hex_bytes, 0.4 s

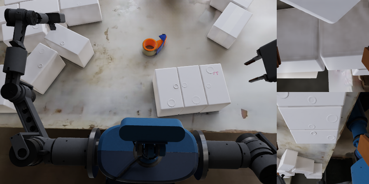R 449 732 343, -48 88 -3, 6 0 -100, 68. L -431 915 735, -4 78 62, -100 0 -6, 68. Camera 1100, 1 94 33, 100 -1 0

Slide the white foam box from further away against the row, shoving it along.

8008008008008008000098297F28318027FD825000
